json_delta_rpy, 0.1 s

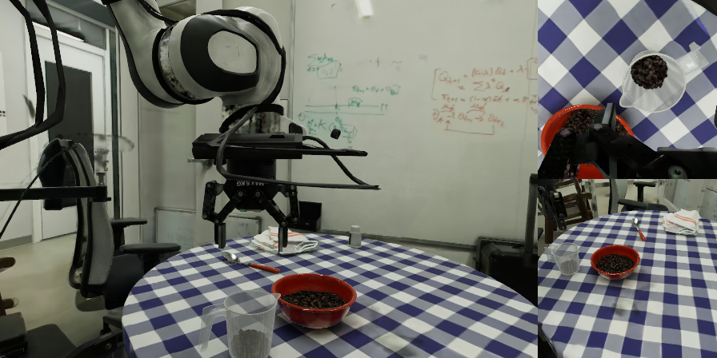R 367 -37 171, 0 0 -100, -55 83 0, 88. Camera 19 -364 323, 76 64 -9, 64 -76 2

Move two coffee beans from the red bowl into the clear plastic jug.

{"arm": {"position": {"x": -1.6, "y": 0.5, "z": 1.0}, "rotation": {"roll": 0.0, "pitch": 0.2, "yaw": -0.2}}}
